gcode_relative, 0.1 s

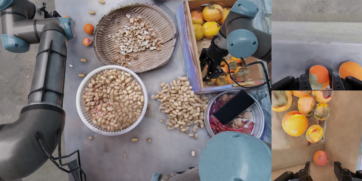R 489 -333 89, -47 15 -87, -88 -6 47, 52. L 760 239 30, 0 -40 -91, 100 0 0, 38. Camera 354 39 884, 13 -9 -99, -13 -99 7

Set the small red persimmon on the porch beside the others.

T1 G91 G1 X-5.6 Y1.9 Z-10.7 A0.0 B0.0 C0.0 S43.3
T2 G91 G1 X0.0 Y0.0 Z0.0 A0.0 B0.0 C0.0 S58.2
